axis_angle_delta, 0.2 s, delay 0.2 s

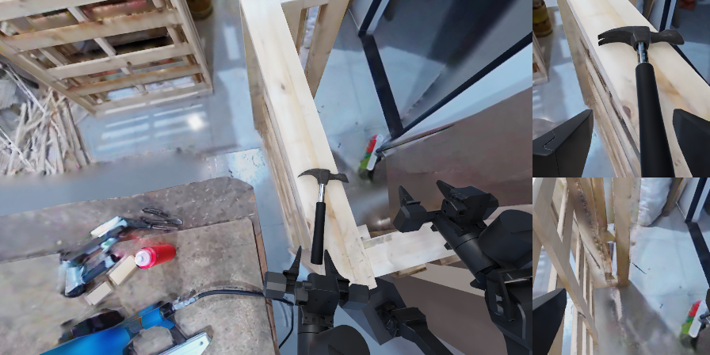R 346 -379 348, 81 -23 -54, -28 -96 -1, 86. L 325 -93 353, 73 -47 -50, -54 -84 1, 50. Camera 400 -22 856, 22 -10 -97, -42 -91 0

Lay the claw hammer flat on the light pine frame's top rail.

right rotation: -0.29 0.03 -0.96 0.1
left position: -0.3 0.4 0.2; rotation: -0.83 0.53 0.16 0.1; gripper: 5.0
